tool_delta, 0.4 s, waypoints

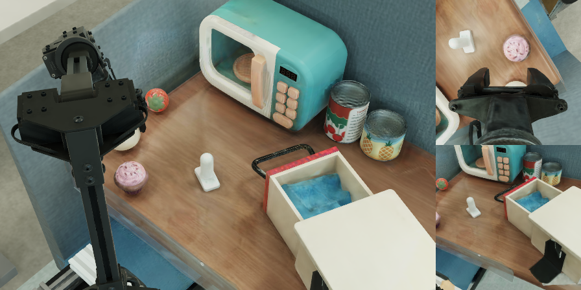R -139 661 637, 25 97 -1, -94 24 -22, 51. Camera 763, 0 74 68, 100 0 0

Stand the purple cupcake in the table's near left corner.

R499498492500498500501
